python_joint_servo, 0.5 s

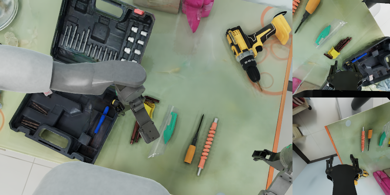R joints 102 81 -126 -120 -25 -31 63, 278 -321 149, 0 0 -100, 27 96 0, 71. L joints -80 30 110 -100 1 29 -65, 348 86 78, 0 1 -100, -72 69 0, 47. Camera 112 -27 1075, 27 7 -96, 26 -96 0
right.servo_j([1.786, 1.406, -2.196, -2.093, -0.442, -0.534, 1.102])
right.gripper.move(0.071)
left.servo_j([-1.401, 0.515, 1.924, -1.748, 0.014, 0.510, -1.127])
left.gripper.move(0.047)

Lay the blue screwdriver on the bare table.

right.gripper.move(0.072)
left.servo_j([-1.275, 0.634, 1.786, -1.847, -0.534, 1.182, -0.663])
left.gripper.move(0.034)
